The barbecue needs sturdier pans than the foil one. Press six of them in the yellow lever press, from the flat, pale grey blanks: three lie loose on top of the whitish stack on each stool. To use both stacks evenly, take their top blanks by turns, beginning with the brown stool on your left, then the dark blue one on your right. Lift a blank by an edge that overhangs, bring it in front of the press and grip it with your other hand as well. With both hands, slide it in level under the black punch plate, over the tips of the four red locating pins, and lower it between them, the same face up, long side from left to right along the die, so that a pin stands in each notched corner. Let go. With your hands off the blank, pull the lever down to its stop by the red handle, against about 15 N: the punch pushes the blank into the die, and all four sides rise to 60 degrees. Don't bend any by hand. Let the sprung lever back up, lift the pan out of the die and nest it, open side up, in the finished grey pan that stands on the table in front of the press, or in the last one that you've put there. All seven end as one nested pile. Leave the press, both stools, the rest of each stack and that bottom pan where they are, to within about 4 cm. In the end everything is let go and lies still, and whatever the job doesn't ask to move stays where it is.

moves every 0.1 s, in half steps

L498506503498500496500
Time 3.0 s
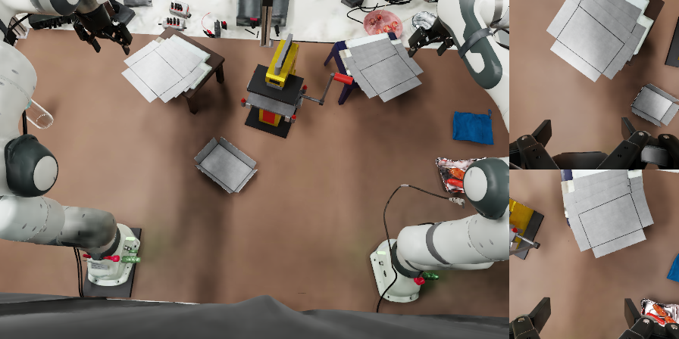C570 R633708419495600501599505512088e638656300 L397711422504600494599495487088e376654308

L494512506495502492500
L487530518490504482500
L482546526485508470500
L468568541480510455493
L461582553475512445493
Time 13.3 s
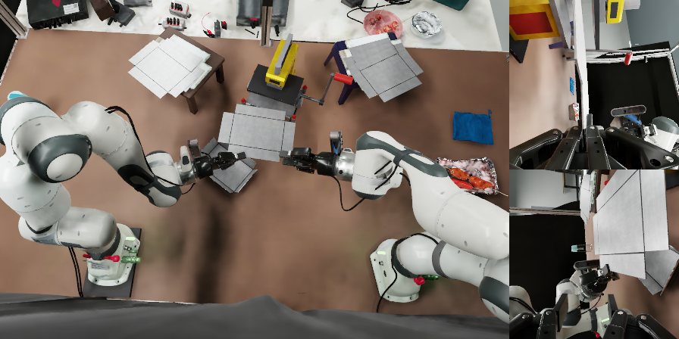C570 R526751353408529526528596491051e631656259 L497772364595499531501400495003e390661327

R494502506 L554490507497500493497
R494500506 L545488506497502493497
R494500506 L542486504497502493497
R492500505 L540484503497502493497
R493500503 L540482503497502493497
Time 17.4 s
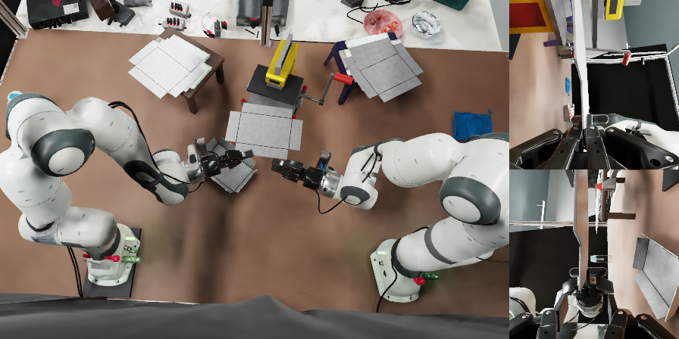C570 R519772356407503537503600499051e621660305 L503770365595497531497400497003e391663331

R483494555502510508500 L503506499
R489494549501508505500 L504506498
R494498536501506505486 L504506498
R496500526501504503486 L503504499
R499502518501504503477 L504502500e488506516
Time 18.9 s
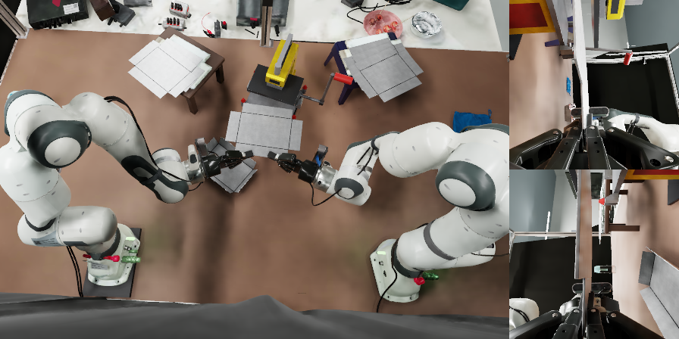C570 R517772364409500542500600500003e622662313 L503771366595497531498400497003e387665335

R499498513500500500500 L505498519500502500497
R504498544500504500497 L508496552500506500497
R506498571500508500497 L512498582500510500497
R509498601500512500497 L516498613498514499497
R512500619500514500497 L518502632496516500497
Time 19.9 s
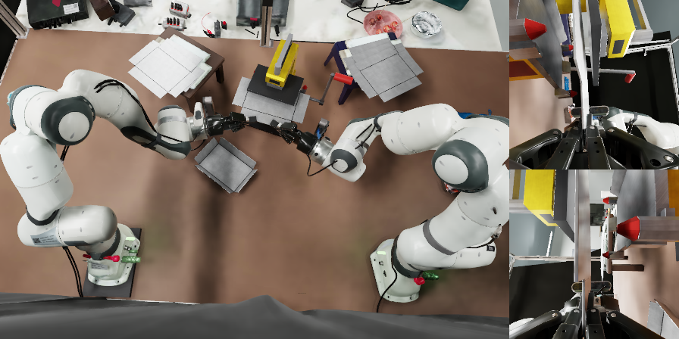C570 R520770396417499555500600501003e626668324 L506769400599497515498400494003e383675349

R513516592498512499497 L521518601493512500497
R512516570498510499497 L518516579493510500497
R510514553498508499497 L516516559493506500497
R507512530e508514521 L514514534493504500497
R506510513e506510513 L512510519493502500497
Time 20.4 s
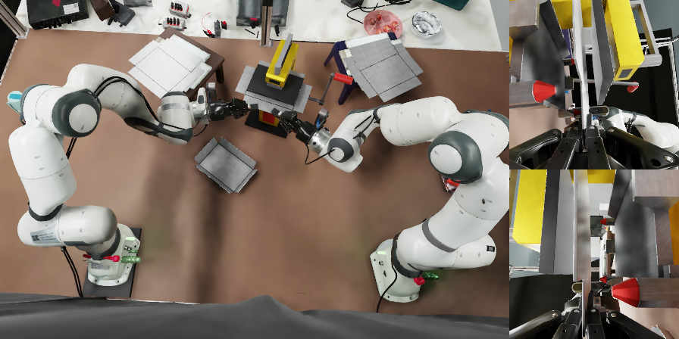C570 R521771408420500560500600500003e627672329 L508771413599496510497400494003e383682356

R504506505 L509508508492502502497
R503504499 L510504503492500502497
L508504502492500502497
L506502501492500502497
L506502501495500501497
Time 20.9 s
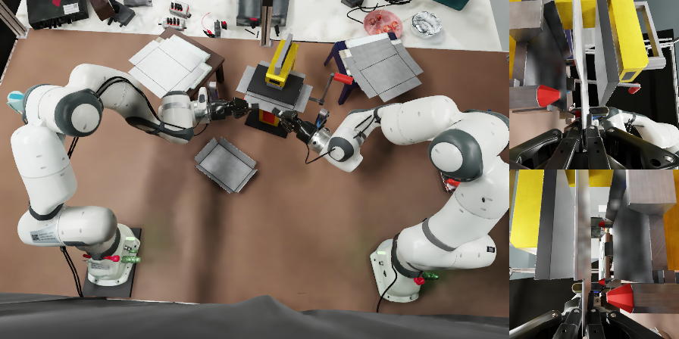C570 R522772409420500560500600500003e628672330 L509772413599497510497400496003e384683356

L504500500
R498498496
R496498495
R494496494 L499496497
R494496494 L499496497
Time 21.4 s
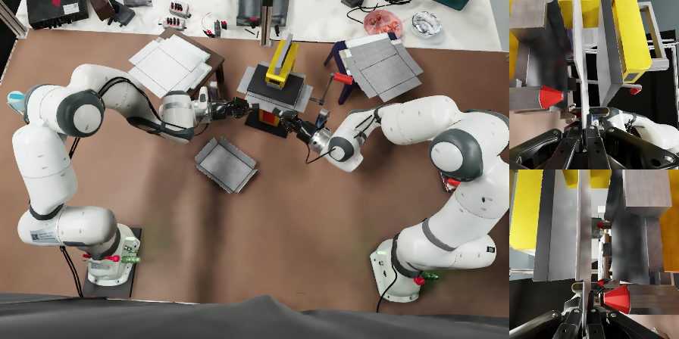C570 R523772409420501560500600499003e628672330 L509772414600497510497400497003e385683356

R494496494 L499496497
R495500492 L500500496
R496504491502498501497 L501504494
R496510491 L501510494
R496516491 L502516492
R495520492 L501520494
R497524493e511524528 L501524494
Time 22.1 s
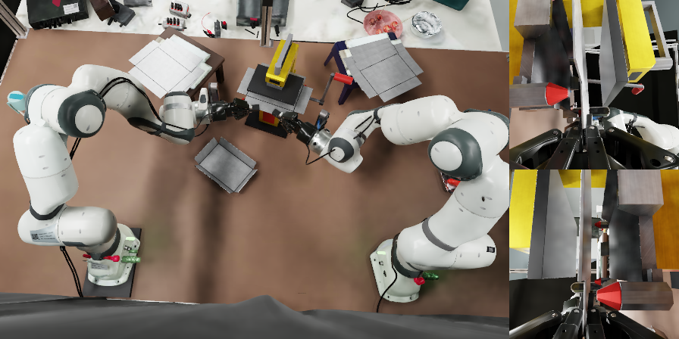C570 R522774408420501560501600499003e628673331 L509774413600498510498400498003e385683356

R496528495e513526533 L502528497
R498530496 L501530498
R498528499 L503530499
R499526502 L503526502
R498518503 L504520505505498496497
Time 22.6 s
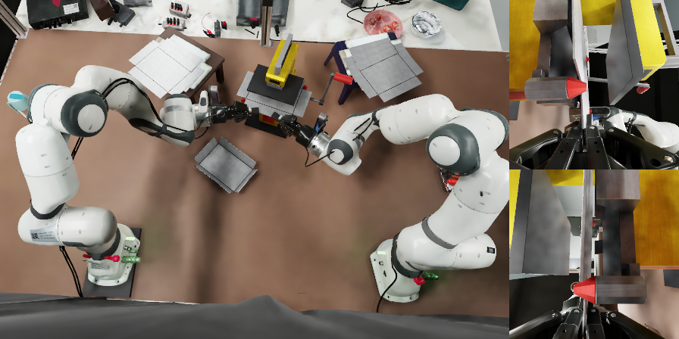C570 R522778407420501560501600499003e629676334 L509777412600499510499400499003e386685357

R499514502 L504514505505498496497
R499512502502498501532e517520522 L505512503505498496532
R500510500502498501532e520520521 L505510503505498496532
R502510501501498503530 L505510503505498496530
R508512510499500502521 L502512504505498496521
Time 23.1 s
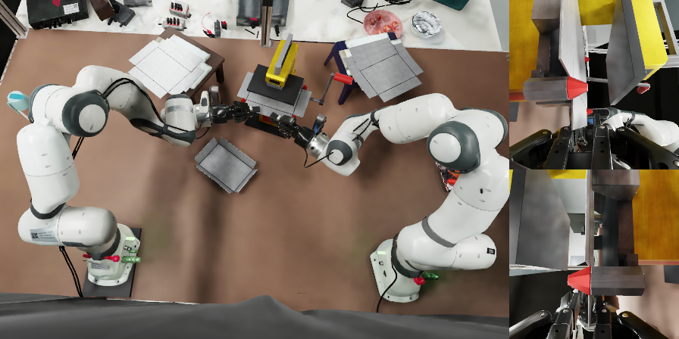C570 R521779406419500559500600500027e630677336 L510777412599499510499400498027e386685358

R512510514499502502512 L498514503502498497513
R510504511 L495514504
R504500505 L495508504
L495502504
R499496497 L493498503
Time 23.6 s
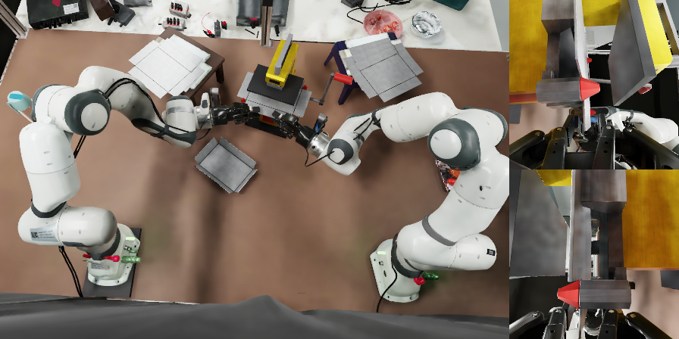C570 R522780408420500559500600499035e632679338 L510780413599497511498400497035e386688360

R499496497 L495496501
L497494498
L500496496
L500498493
L499500495
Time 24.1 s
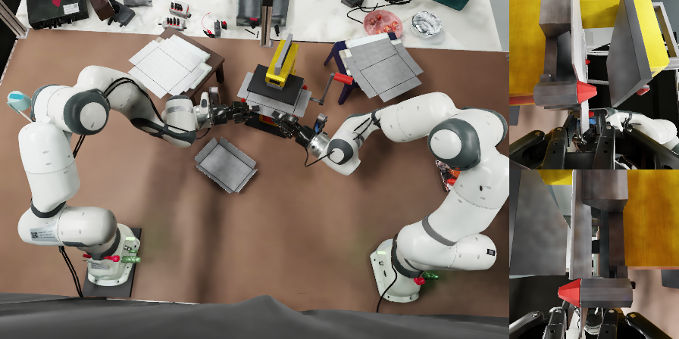C570 R522780408420500559500600499035e632679338 L510779413599497511497400497035e385688360

L499502495
L498502496
L498502496
L498502496
L498502496
L498502496
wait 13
R498500492500498500500 L492502493
R497500482500496500500 L486500485
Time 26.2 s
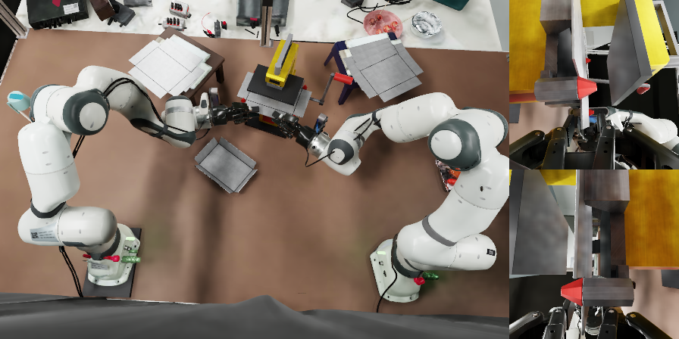C570 R522779407419500559500600500035e632678337 L509779412599497511497400497035e385687359

R495498457500490500506 L470498465
R494496436500486500506 L458494449
R502488431500486500509 L456486450497502501500
R508480432499486502500 L459478456492504502500
R529458445499490502509e519452449 L468464476480506506500
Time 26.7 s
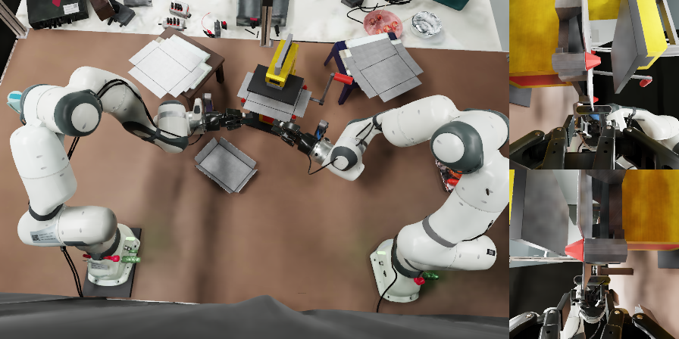C570 R522779397416500554501600501046e632675334 L502781405600501510501400500035e383682355

R547440453499494502505 L475454487465510512500
R579414459499498502512 L477444500450508521500
R600396458497498501507 L474440508440502529500
R622384468498502499509 L472436511434492535491
R636380477499504497500 L470436510432482539491
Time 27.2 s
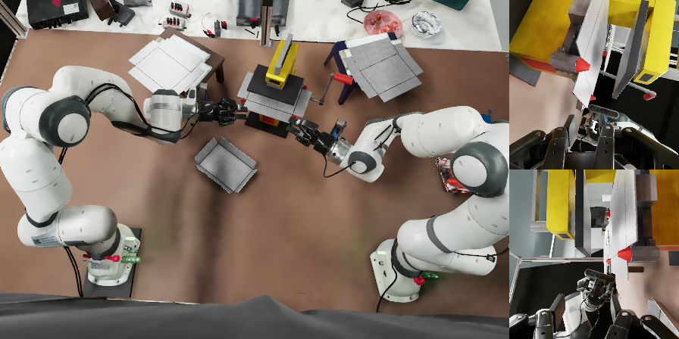C570 R537765393416498554497600500060e634663315 L497772408598518506516406531030e382671344

R643382495500506496500 L470440507433476537493
R646384506501508494500 L469444505436474536500
R647388519500510496500 L473454502445476530500
R646390525500512496500 L477462503452480525500
R636398526499512497500 L488474500464486518500
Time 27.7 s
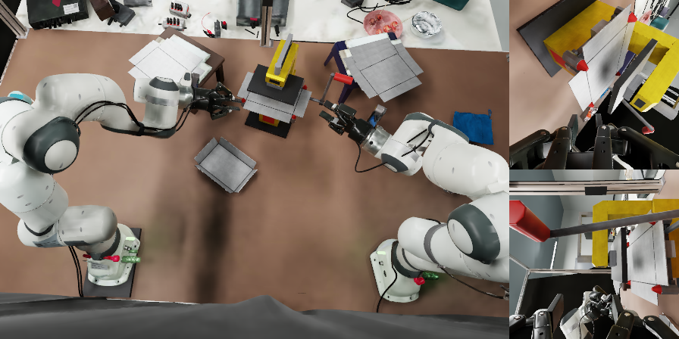C570 R564744398420499560499600501062e624655280 L491763410591541509526427563026e384661329

R626406527498510499500 L497484498474490512500
R604422525498508499500 L505492496482494506500
R589436526498508499500 L509498493489498503500
R559456531 L511500493493500500500
R534470537 L513500494
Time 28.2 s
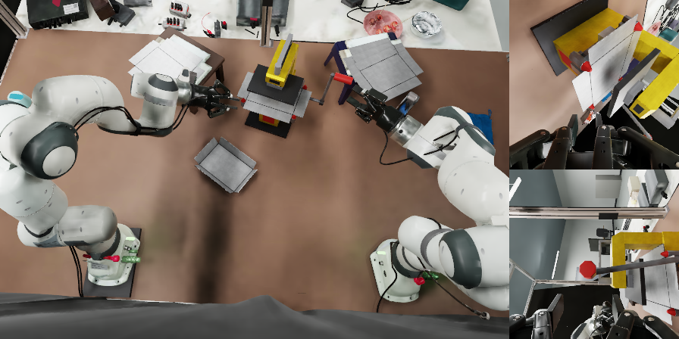C570 R582730402424499565500600502062e619656267 L489762410589545509527433569026e384660326

R501486549 L513498494
R476494563 L514496497
R461504572 L514496497
R453516582494502499500 L512496500
R460518578496504500482 L508496502
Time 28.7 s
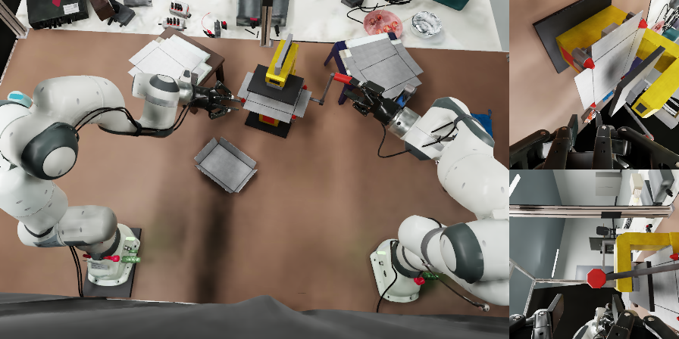C570 R578728407423499564500600501060e620656270 L490762409589545508527435571026e384660325

R468516572497506501482 L506496506
R481514559497506501485 L503498507
R492514549498506499495 L501500505
R499512541498506499500 L501502503
R499510537501506498500
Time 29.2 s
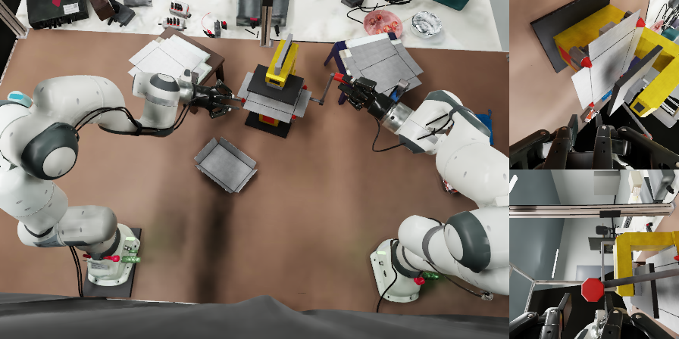C570 R575729411423499563499600500044e623655276 L491762410589545508527434570026e384660325

R500510535501506498500
R499510532501506498500
R499508529
R499506521
R500504512
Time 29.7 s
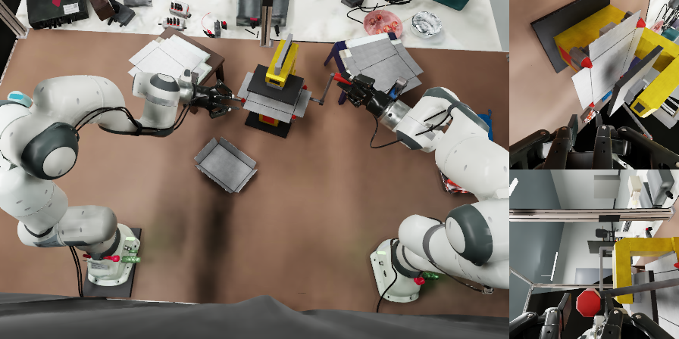C570 R575730415424500565500600500044e624655279 L490762410589545508527434571026e384660326

R501502505
hold
R500498496
R499498495
R499498495
R500498496
R501498494
R501498494
R501498494
R501498494
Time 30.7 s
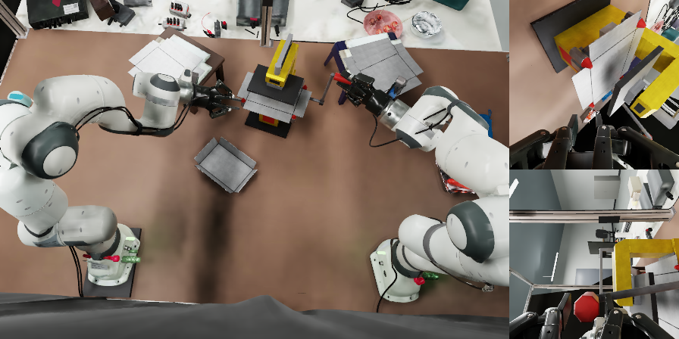C570 R575730416424499565499600500044e624654281 L491762410589545508527435571026e384660326

R501498494
R500500496
R500502496
R500502496
hold
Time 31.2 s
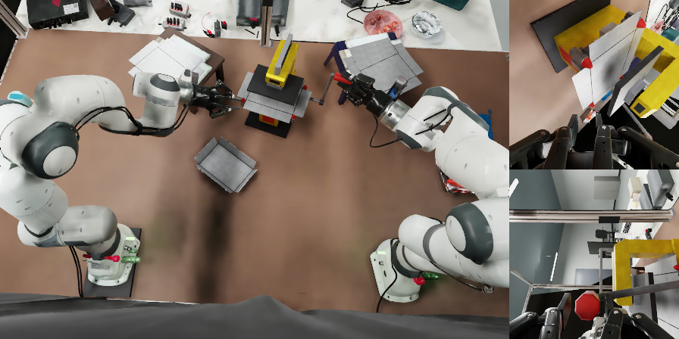C570 R575730416424500565500600501044e624654280 L491762410589545508527435571026e384660326

hold
hold
hold
hold
R497498501499500502460
R497498501499500502460
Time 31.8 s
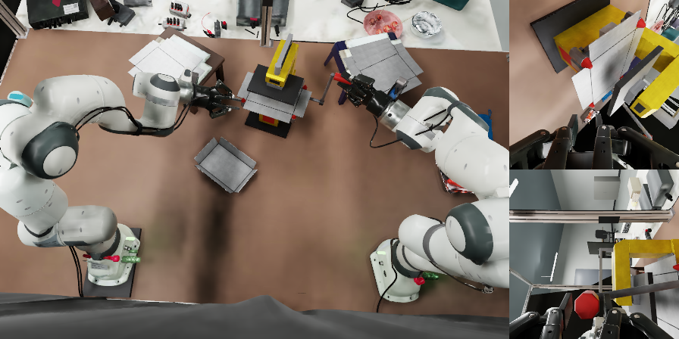C570 R575730416425500566500600501036e624654280 L491762410589545508527434570026e384660326

R498500499499500502460
R500500500500500500468
R496500491500498500475
R491504480500496500475
R481512454498494499475
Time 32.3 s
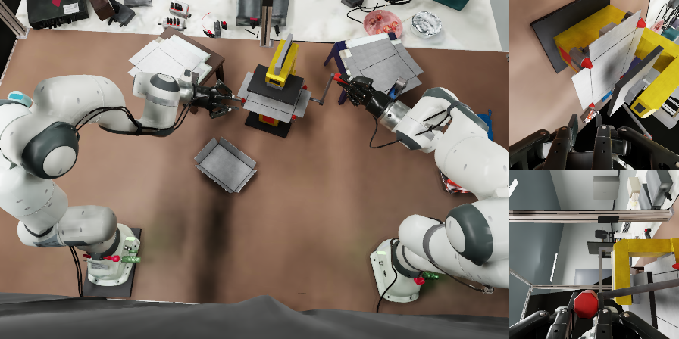C570 R575730415425500566500600500025e623655279 L491762410589545508527434570026e384660326

R471520429498490499490
R470520426500488500490
R466530414501486498490
R464540408499486497490
R461546402499484497490
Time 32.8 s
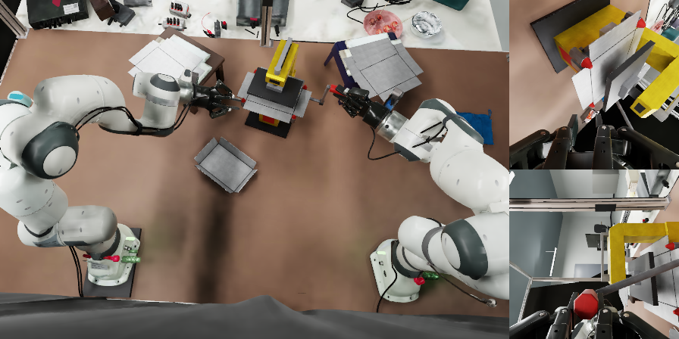C570 R571734404422500562500600499025e621655272 L491762410589545508527434570026e384660326

R467542419499486497490
R467550419499486497490
R467558419499486497490
R464568413502484497490
R469560428502486497490
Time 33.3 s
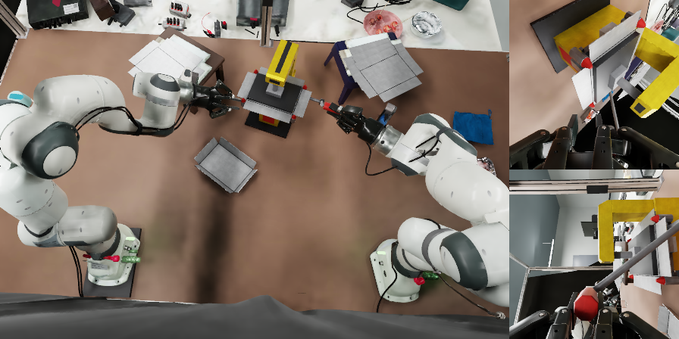C570 R566741391418502557500600497025e620656268 L491762410589545508527434570026e384660326

R470566430501488494490
R471570436501488494490
R469582428501486494490e520492545
R468586425500486493490
R463606415496484491490
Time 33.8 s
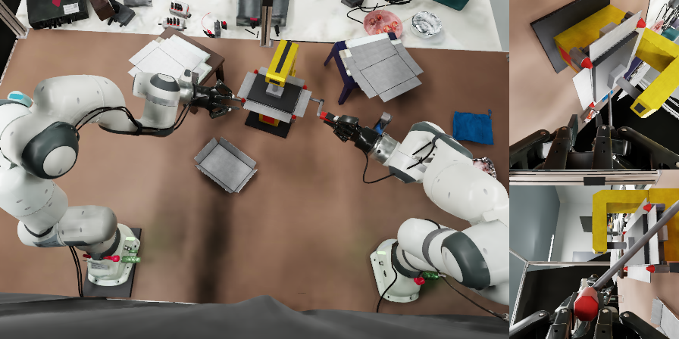C570 R564746386417501555501600499025e620656269 L491762410589545508527434570026e384660326

R460624408493482489490
R463616415493482489490
R461630409489482487490
R466618421489484487490
R463636417489482484490
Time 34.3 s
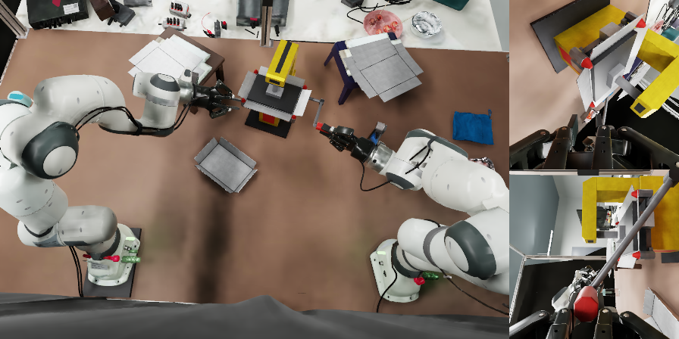C570 R562753381415501553501600500025e622655274 L491762410589545508527434570026e384660326

R468620429490484485490
R467636427490482485490e554502640
R467648427489480484490
R471632436490482485490
R475614445489484487490
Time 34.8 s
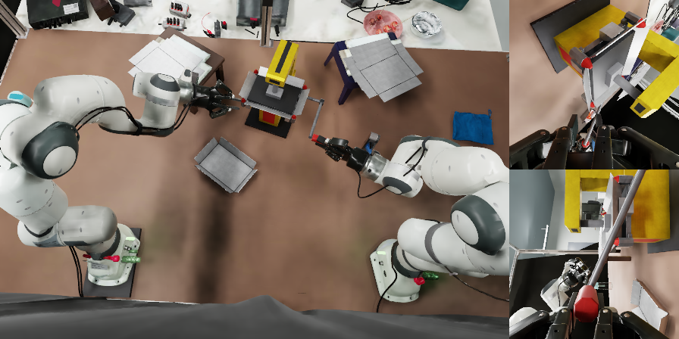C570 R559765374413504550504600498025e627655288 L491762410589545508527434570026e384660326

R476622451489484487490
R477632453492482486490
R477628456493482484490
R480634460493484484490
R481632465493486484490
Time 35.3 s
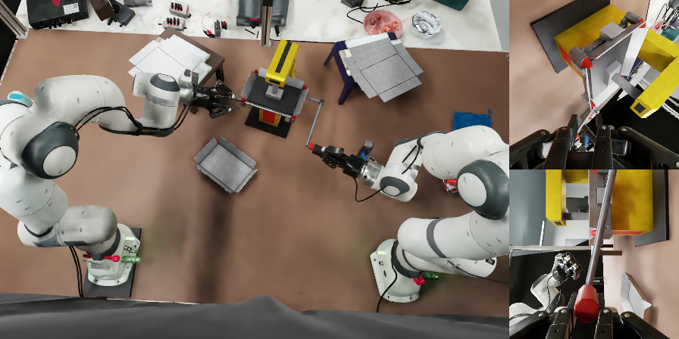C570 R558776371412506547505600497026e635658305 L491762410589545508527434570026e384660326

R482622468493488484490
R484614472493488484490
R485604475495488485490
R486596477495488485490
R486600477493488484490
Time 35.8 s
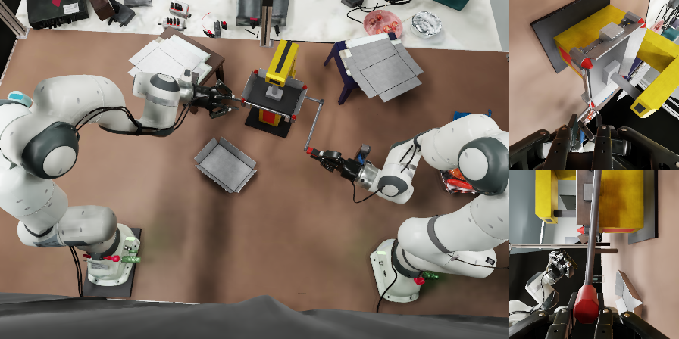C570 R558782370411505546504600498026e640663317 L491762410589545508527434570026e384660326

R486606477492490481490
R486612477491492480490
R486618477489492479490
R486624477486492480490
R486624477485492479490
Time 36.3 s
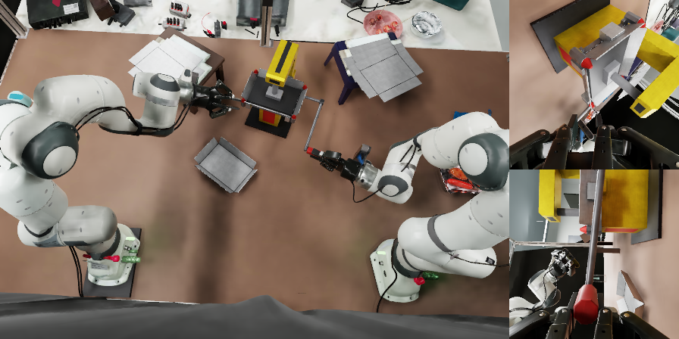C570 R558782370411502545503600501025e642664319 L491762410589545508527434570026e384660326

R487624478485492479490
R487624478484492476490
R488624477484494476490
R488624477485494475490
R488624477485494475490
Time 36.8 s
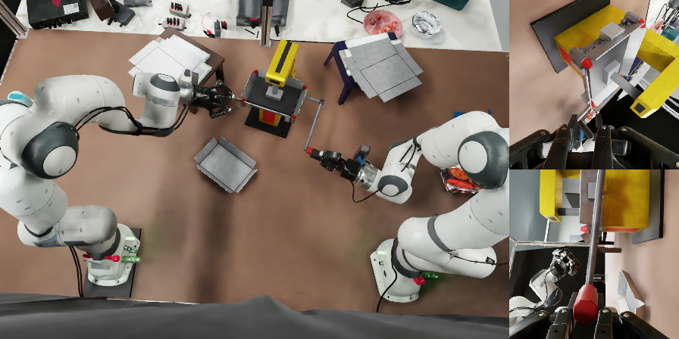C570 R558782370411501545502600501025e642665320 L491762410589545508527434570026e384660326

R488624477484494476490
R488624477482494475490
R488624477482494475490
R500500500500500500490
hold
R501498498
R501500498
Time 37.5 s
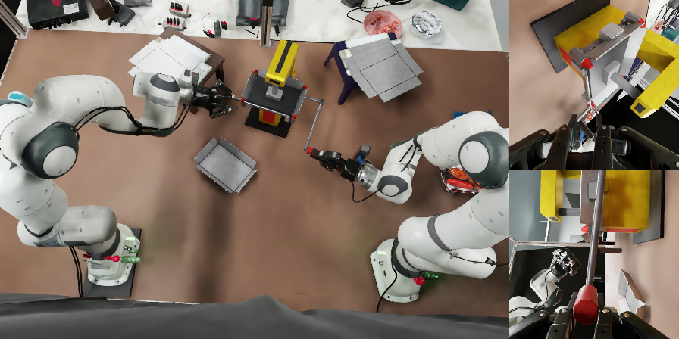C570 R558782370411501545502600501025e643665320 L491762410589545508527434570026e384660326

hold
Re496500500
Re496500500
R501498503499496502490
R500494504498494503490
R502470508498494503490
R502446513498492503490
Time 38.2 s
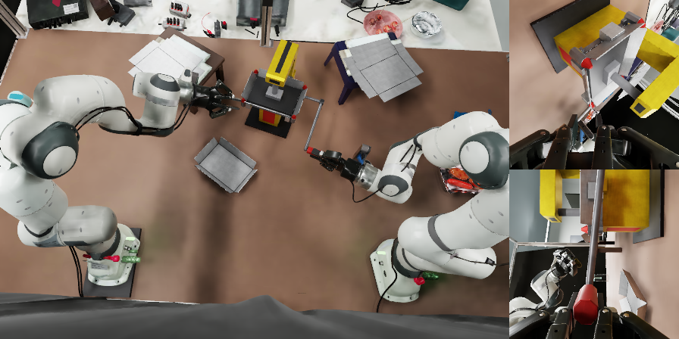C570 R558781370411501545501600499025e642664318 L491762410589545508527434570026e384660326

R508404526501496503490
R512368538502500501490
R520342559504508500490
R528324578505516499490
R535324601508522498490
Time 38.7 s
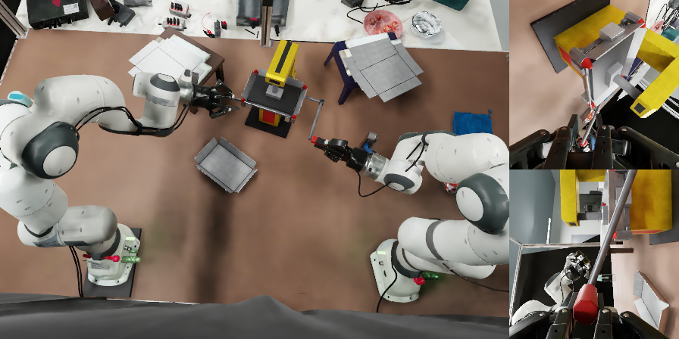C570 R559766374410501544500600497025e631655296 L491762410589545508527434570026e384660326

R544328617507526500490
R549348632504528498490
R552370639501528498490
R552400639498526499490
R552420634499522502490
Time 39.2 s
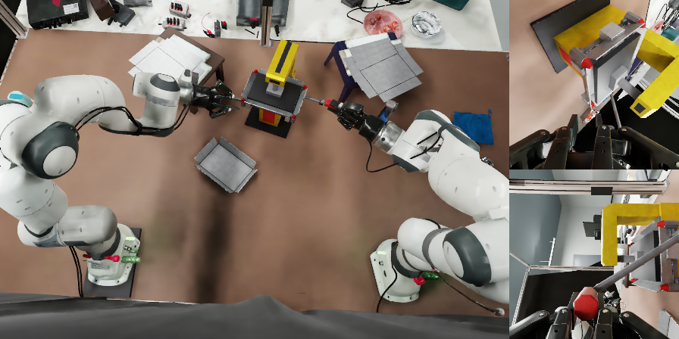C570 R568737397419501559502600500025e621655270 L491762410589545508527434570026e384660326

R546442621498518503490
R543456610500514504490
R533470585500510504490 L507506504499500502500
R527478568502506504490 L511512509
R519486546 L523524516493500503495
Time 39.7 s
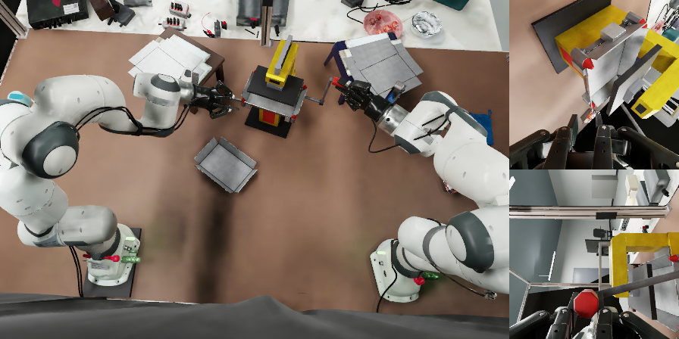C570 R573731412424501565501600499025e623655276 L491763410589546508527435571026e385661327

R512490531 L534532525493500503495
R510494522502500501528 L540536534491500504491
R509494517502500501528 L544540536489500503500
R514494508503498499528 L538536534491500504500
R520496502503498499519 L530528532491500504500
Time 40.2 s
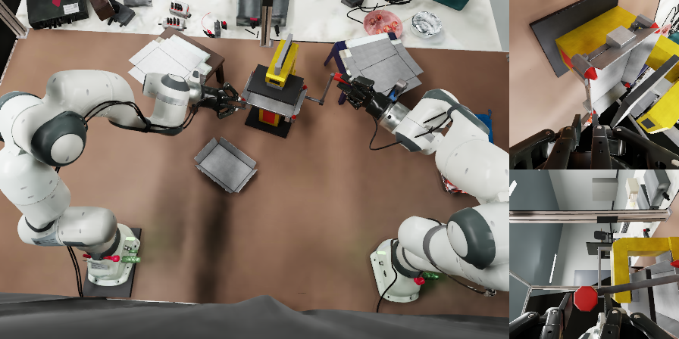C570 R575730414425501566500600499046e624654277 L496769413588547507527438573017e386665335

R535496481503498499510 L522518525493502503500
R547498461 L514508520
R547496433 L508502514
R541494413502494501500 L504498512
R522490401502494501500e477516395 L504498509
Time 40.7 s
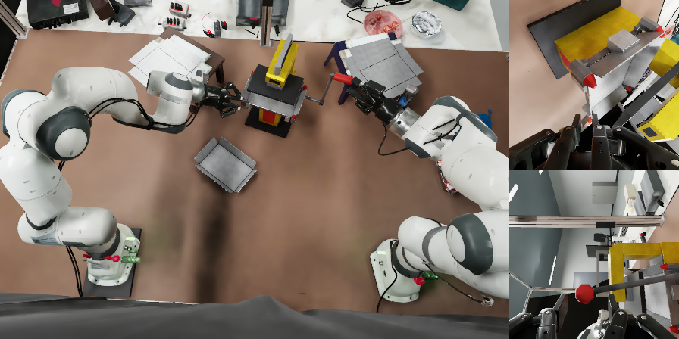C570 R583732409426501568501600499052e623655272 L498771415588547505528439574017e386667338

R506488396502494501500e476522385 L505498508
R494486410502492501500 L504500505
R487484425502492501500
R490484447502492504500
R491486464502494504500
